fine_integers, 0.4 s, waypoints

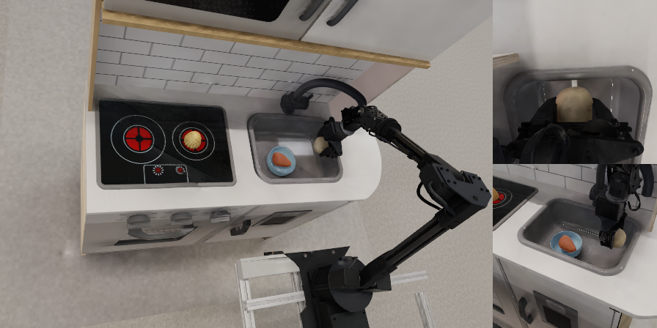R 322 -57 9, -1 0 -100, -100 5 1, 42. Camera 2 501 700, 33 -42 -84, -16 -91 39
32173,-5670,947,21634,-22703,-186,4165

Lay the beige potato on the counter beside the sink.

26436,-8283,6284,19396,-24591,-97,3114
